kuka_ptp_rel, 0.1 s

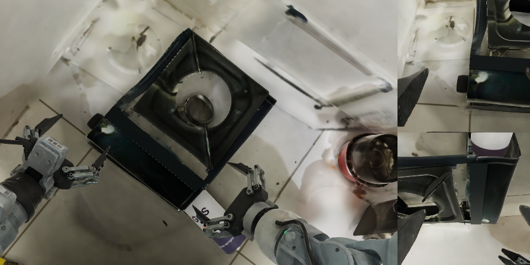R joints 22 60 -127 117 -99 -14 -33, 277 -51 173, 29 51 -81, -86 51 1, 101. L joints 101 -57 -23 -113 -18 17 5, 334 189 179, 71 -32 -63, -41 -91 0, 101. Camera 289 53 869, 11 -9 -99, 17 -98 11

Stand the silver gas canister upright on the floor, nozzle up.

R: PTP_REL {A1 -0.21, A2 1.22, A3 2.32, A4 0.18, A5 5.65, A6 4.59, A7 -0.06}
R: GRIP(101.4)
L: GRIP(101.4)
